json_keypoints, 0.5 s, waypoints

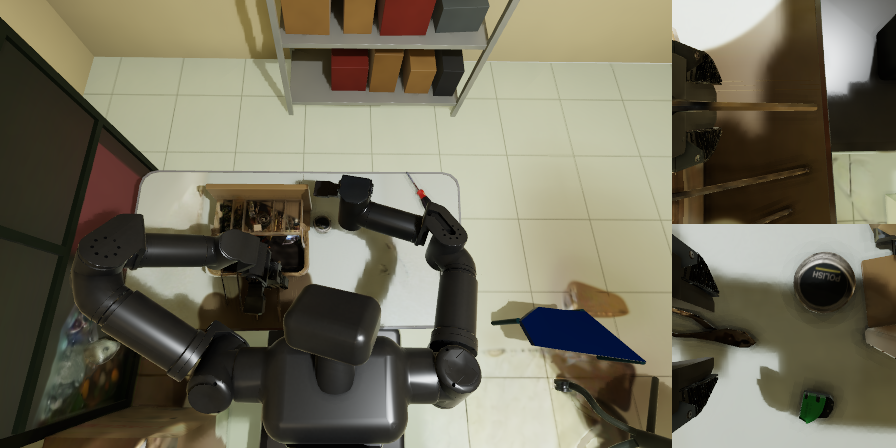R 506 -64 86, 11 -3 -99, 98 -14 11, 42. L 226 186 114, -12 -10 -99, 3 99 -10, 8. Camera 70 6 1223, 32 -1 -95, 1 -100 1
{"right": {"points": [492.6, -60.5, 204.9, 475.1, -60.2, 82.2, 536.5, -68.7, 89.2]}, "left": {"points": [240.5, 198.4, 232.6, 226.6, 200.4, 112.6, 225.7, 172.5, 115.6]}}

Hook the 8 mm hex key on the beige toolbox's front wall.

{"right": {"points": [511.3, -61.4, 199.7, 482.2, -58.4, 78.7, 545.1, -78.8, 81.2]}, "left": {"points": [231.0, 206.4, 225.8, 219.3, 212.1, 106.1, 219.3, 192.1, 106.8]}}
